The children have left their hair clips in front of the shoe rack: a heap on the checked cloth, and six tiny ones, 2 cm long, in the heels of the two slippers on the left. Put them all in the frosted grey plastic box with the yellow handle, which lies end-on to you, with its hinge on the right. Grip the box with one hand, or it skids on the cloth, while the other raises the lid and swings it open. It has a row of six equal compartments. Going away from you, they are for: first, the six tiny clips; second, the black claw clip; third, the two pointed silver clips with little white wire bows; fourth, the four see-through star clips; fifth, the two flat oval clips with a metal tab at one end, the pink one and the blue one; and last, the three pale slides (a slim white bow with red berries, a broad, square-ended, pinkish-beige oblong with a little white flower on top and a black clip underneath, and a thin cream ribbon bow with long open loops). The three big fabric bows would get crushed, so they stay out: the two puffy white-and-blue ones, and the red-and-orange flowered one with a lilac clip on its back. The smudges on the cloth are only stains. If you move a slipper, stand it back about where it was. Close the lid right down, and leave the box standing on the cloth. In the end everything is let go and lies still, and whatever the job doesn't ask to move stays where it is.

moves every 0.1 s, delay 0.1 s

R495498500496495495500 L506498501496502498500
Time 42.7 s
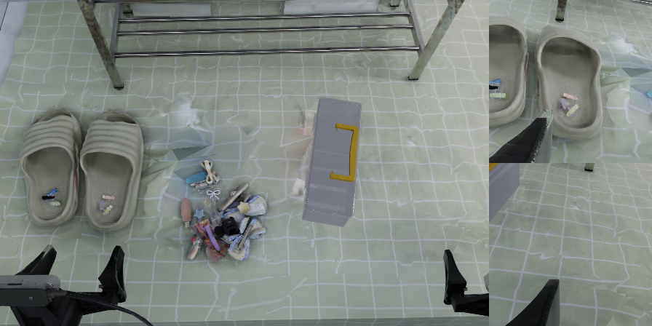C563 R590659295506540591598482502100 L442655295507532594599485498101

R490497500492490491500 L512497502491504496500
R486495500489485487500 L517495503488506494491
R485493501489483485500 L521492504487508493491
R485493501489483484500 L523492505487508492491
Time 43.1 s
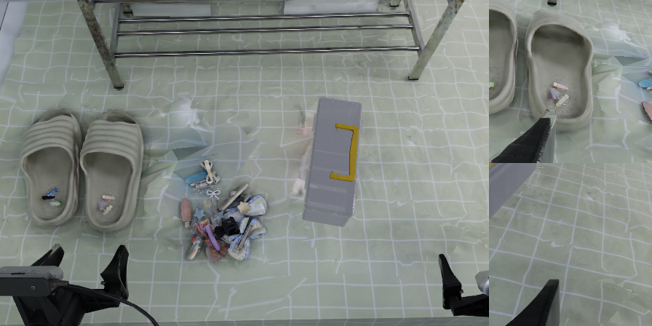C563 R587658295500548588596475514100 L445655296512541590598481496095

R487492501490483483500 L523492507487508492495
R487493502491483483500 L524492508488508492493
R486493502491483483500 L525492509488508492495
R486493503491483483500 L526492510487508492492
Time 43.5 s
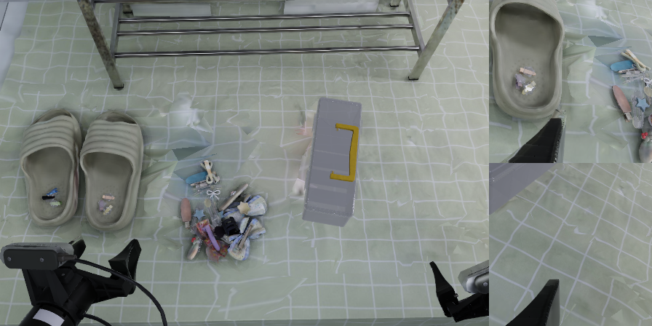C563 R582656295492558581586463535100 L452653297523552582596472491086

R486493503492482483500 L526493511487508492494
R486494504492482482500 L527493512488508492493
R486494504493482482500 L528493513489509491495
R485494504494482482500 L527493514489508491493
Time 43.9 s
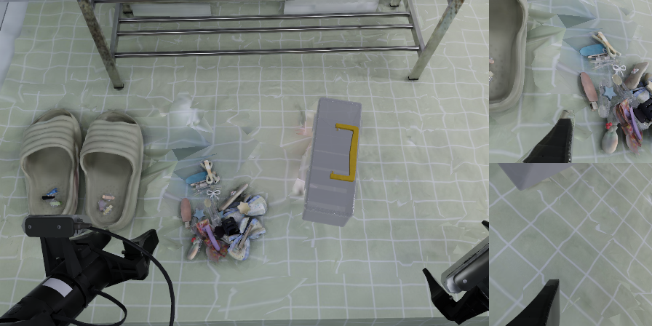C563 R577655295487568572569454556100 L460651300534561571592463488076

R485494504494483483500 L527494515489508492495
R485495505494483483500 L527494515490507492494
R484495505494483483500 L526495516491506493500
R483496505495482483500 L527496516491507493495
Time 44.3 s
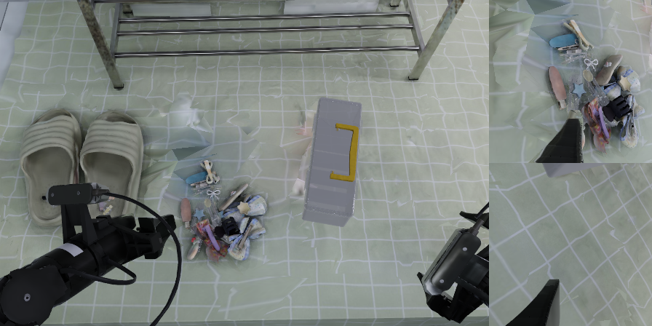C563 R572654296486576564548448571100 L467650305544566561588454487069

R483496505496481483500 L528496516491507493500
R483497505496481482500 L528497516491507492495
R483498505497481482500 L528497515491507492500
R483499505497481482500 L528498515492507493500
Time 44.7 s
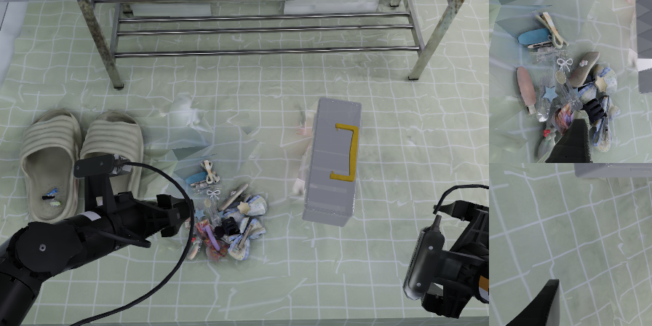C563 R566653297488581557522447582100 L475649310552568551583446487063

R483499505498481482500 L528499515492506493500
R482500505498481482500 L528500515492506493495
R482501505499481482500 L528500516492506493495
R482502506499481482500 L528501515492507493500
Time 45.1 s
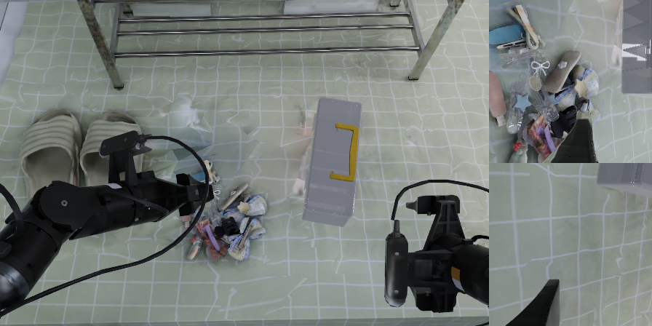C563 R560653298492585551495448585100 L482651316559569542579440489059

R483502506500481482500 L528502515493507493500
R483503506500481482500 L528503514493506493500
R483504505501481482500 L528503514493506493500
R482504505501481482500 L528504514493506494495
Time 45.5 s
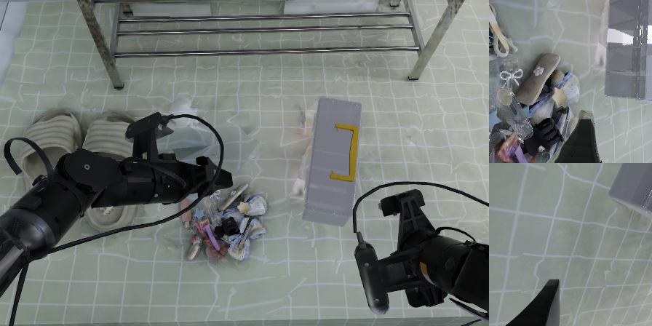C563 R555654299497587549468453582100 L490652321565569532574434490058

R482505505501481482500 L528505513493507494495
R483505506502481482500 L528506512493507494500
R483506506502480482500 L528507512493506494500
R484507506503480482500 L528507511493506494500
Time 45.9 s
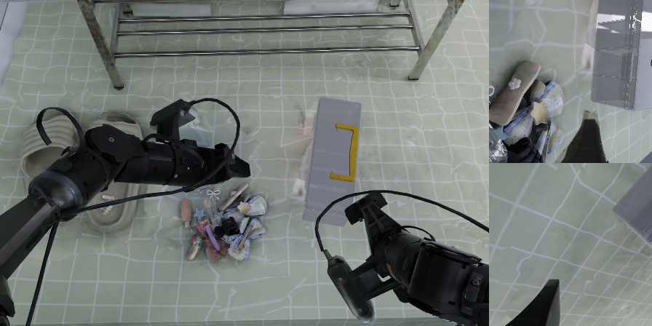C563 R548657300503587549443461573100 L497655326570568523571430492053

R483507505503481482500 L528508511493506494500
R483508505503481482500 L528509510493507494500
R484508505503481482500 L528510509492507494500
R484509506504480482500 L527511508492507494500
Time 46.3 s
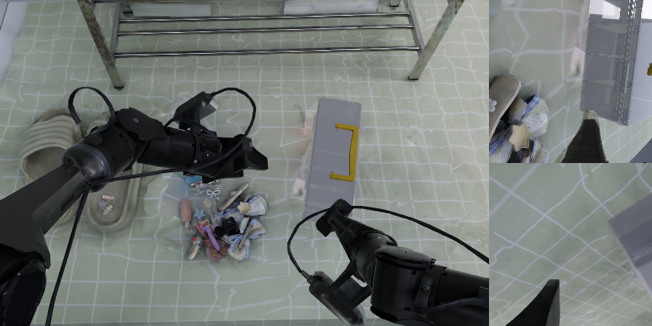C563 R543660301508585551423472558100 L505659331574566515567426494053

R484509506504480482500 L527511507492506494500
R489505505503487487500 L520507503494504495500
R490504504503488489500 L518506502495504496500
R491504504503488489500 L518506501495504496500
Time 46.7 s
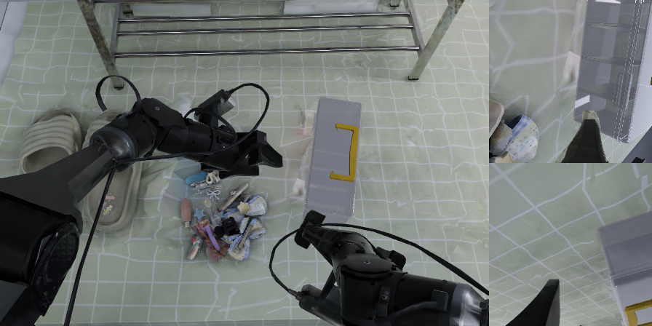C563 R538664302511583555410484541100 L511664333577564506564423496053

R491505504503488489500 L518506502495504496500
R494503504502491491500 L514503500495503497500
R494502503502493493500 L512502499496503497500
R494502503502493493500 L512502499496503497500
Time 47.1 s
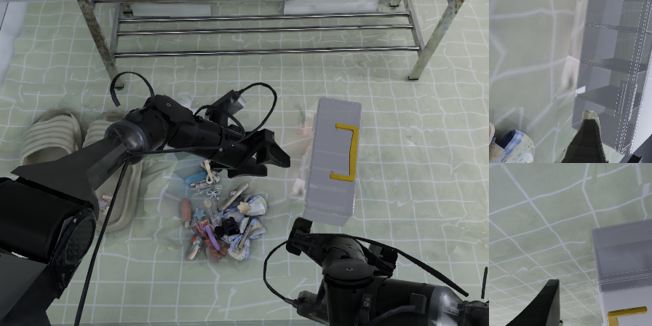C563 R536665303512581557405492531100 L514667335578563502563422498053

R494502503502493493500 L512503499497503497500
R494503503502493493500 L512503499497503497500
R494502502503493493500 L512503499497503497500
R494502502503492493500 L512502499496503497500
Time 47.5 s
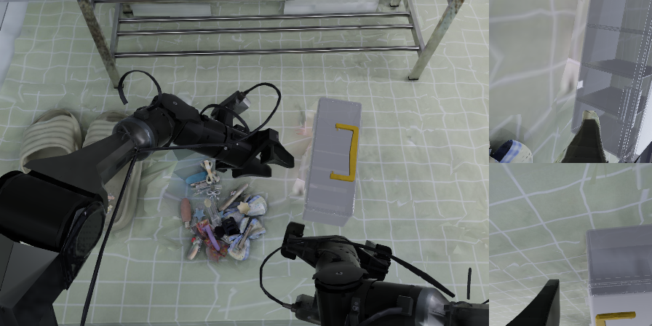C563 R534667303513580559403497525100 L516669335578562499562422499053

R496501503502494495500 L510500498497503497500
R498500503501497496500 L508498497498502498500
R499499502501498497500 L506497497
R499499502 L506497497
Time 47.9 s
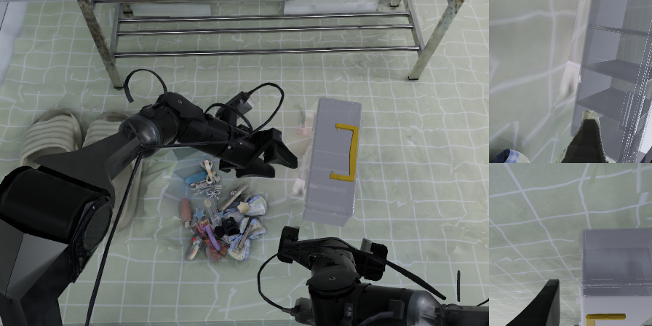C563 R533667303513579560402501520100 L518670335579561496561421499053

R499499502 L505497498
R499499502 L505497498
R499499502 L504497498
L503498498
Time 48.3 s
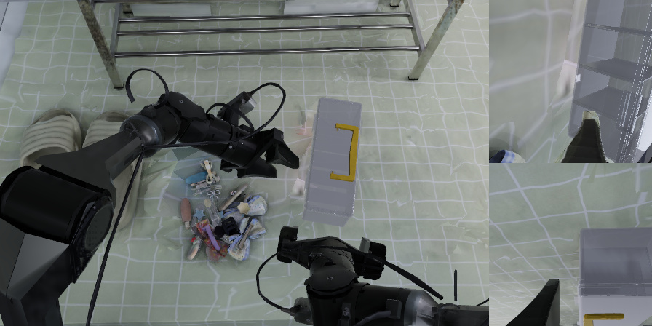C563 R533667303513579560402502520100 L518669335579561496561421499053

L502499499
hold
hold
hold
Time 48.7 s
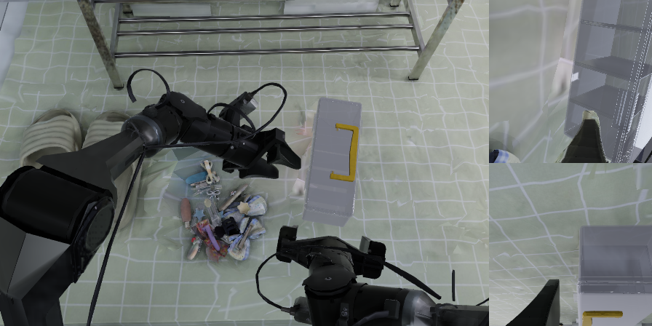C563 R533667304514578561402502519100 L519669335580560495560420499053

hold
R501508506 L502501500
R502516513 L505502500
R503523518 L507503499
R504527521 L508505499
R505528521 L508505501
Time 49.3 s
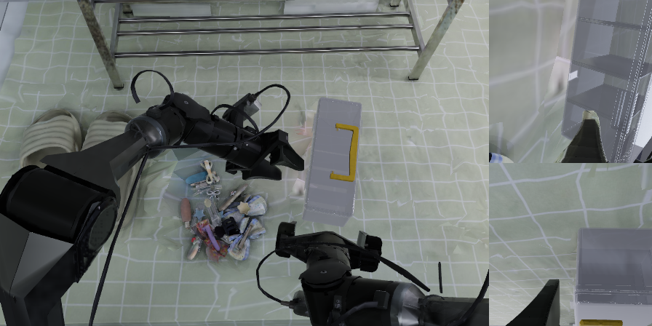C563 R533671308514578562402504518100 L521670334580560494560420499053

R504526519 L507505502
R504521514 L505504504
R503517511 L504504504
R503515509 L503504505
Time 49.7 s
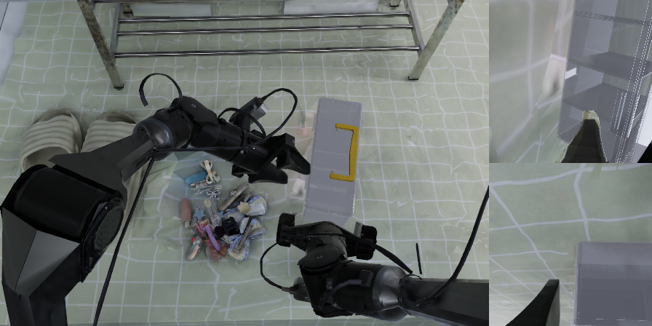C563 R534678313514577562402504518100 L523671333580559493560420499053

R504514508 L502503504
R504512507 L502503504
R504511506 L502503504
R503510505 L501503505
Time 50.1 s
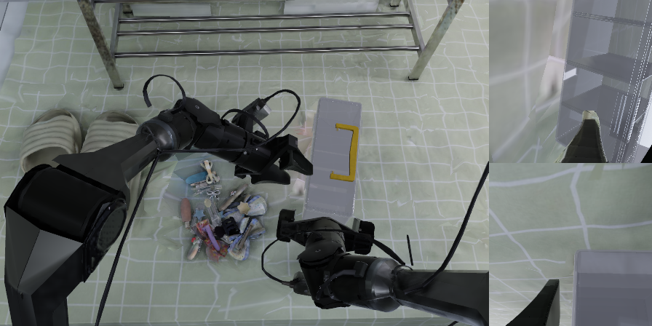C563 R535682316514577562402504518100 L525671333580559493560420499053

R503509502 L503504504
R503508500 L505505504
R503507499 L504504504
R503506499 L502503504
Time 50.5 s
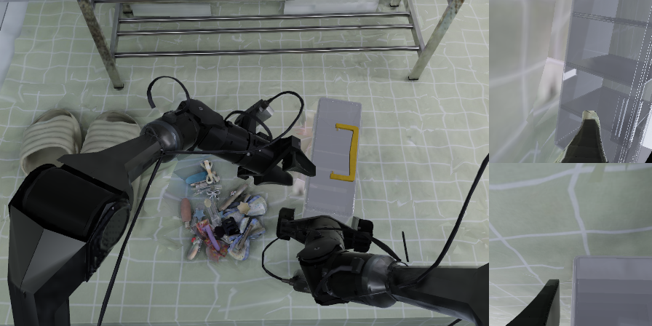C563 R535683317514577562402503517100 L526672332580560493560420500053

R503505499 L500502505
R503504499499501502492 L499502505501497501500
R503504499499501502492 L499502505
R503504499499501501485 L499502505
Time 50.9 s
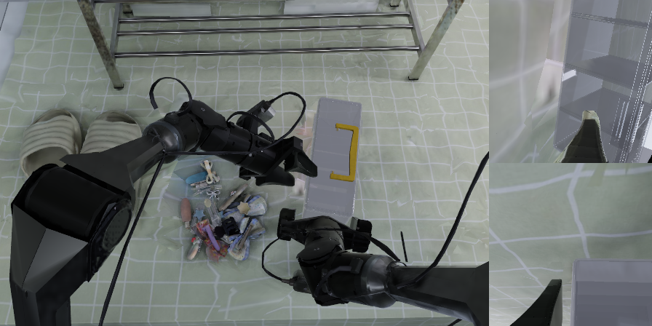C563 R535684317513577562402503517095 L526672333580560493560420500053

R502503499499501501485 L499502503
R502501499499500501485
R501501499499500501485
R501501500499500501492
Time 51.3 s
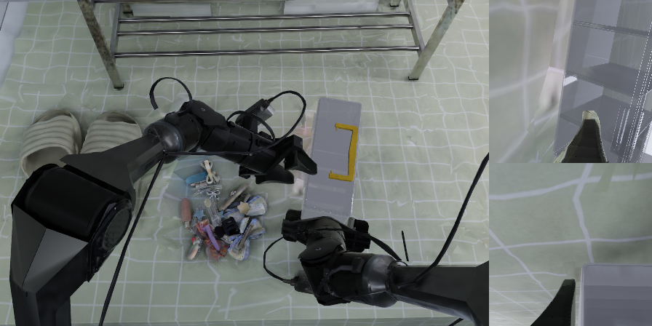C563 R535684317513578561402503518082 L526673334580560495560420500053

R501501499500500500492
R501501499500500500492
hold
hold
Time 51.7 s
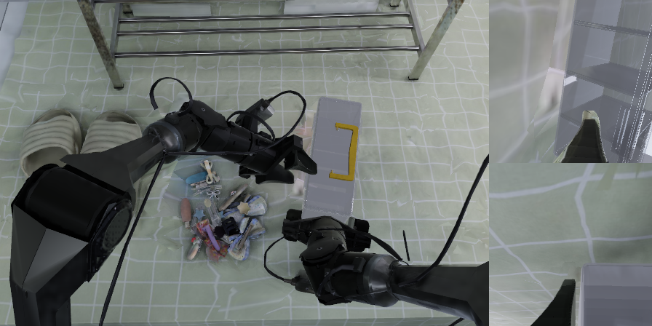C563 R535684317513578562402503518082 L526673334580560495560420500053

hold
L511500499
L522500498500501500500
L524499498
L520499500
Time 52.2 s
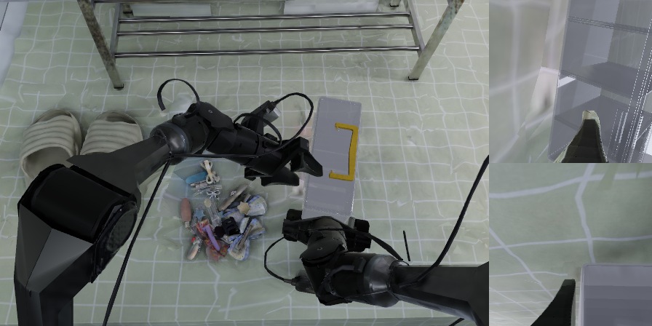C563 R535684317513578562402502518082 L530673333579560495561420500053

L511498502
L506498503
L504495502
R498500500 L504492502
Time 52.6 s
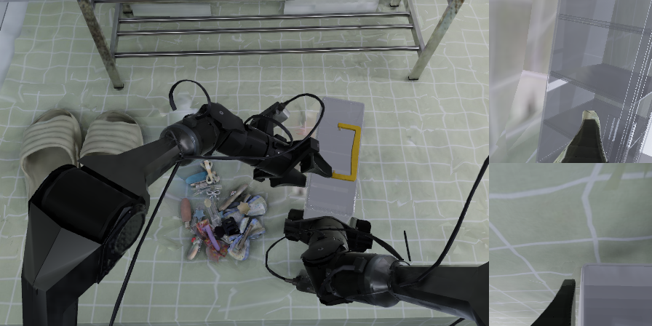C563 R536684317514578562402503519082 L533673332579560494561420502053

L504488502
L504485502
L504480501503501499500
L503477501503502499500
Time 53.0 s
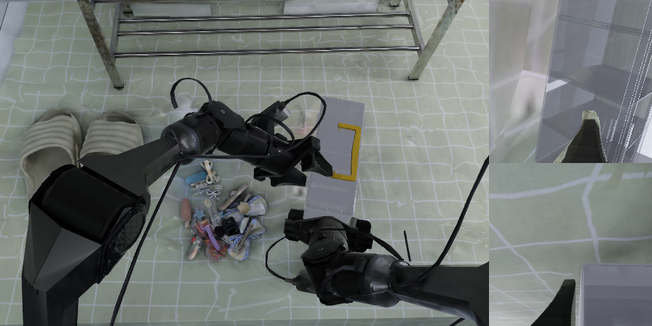C563 R536684317514578562402503519082 L533673333579561495561421503053

L508467500503502498500
L513460498503502498500
L520456494502502498500
L527454491502503498500
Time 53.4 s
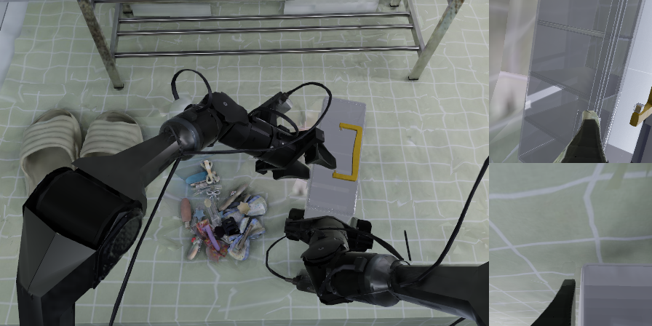C563 R537684318514578562402503519082 L534667334578562497562422502053

L533457489501504498500
L533464489501503499500
L534474490
L535483491
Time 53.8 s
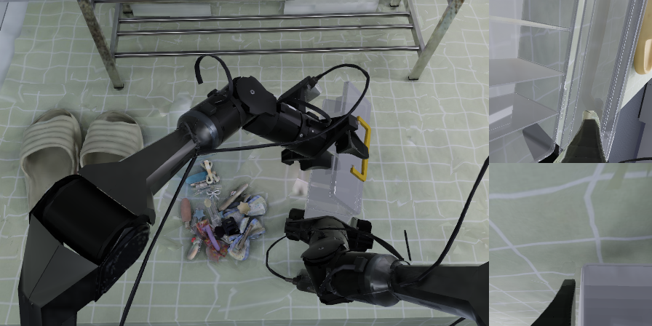C563 R537684318514578561402503519082 L545654332580560496560420501053

L534493493
L530500494
L525503496
L516502500
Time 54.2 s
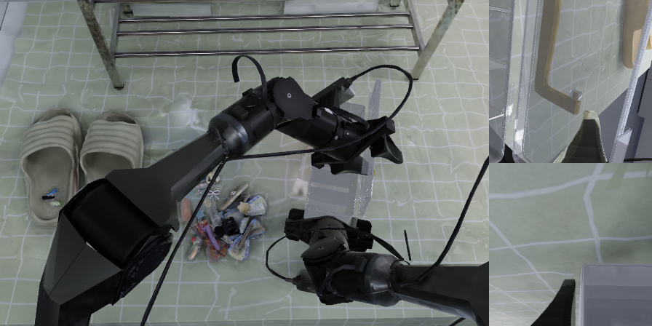C563 R537684318514578561402503519082 L556652328580560493560420500053

L512502503
L511503504
L511503503
L510503502
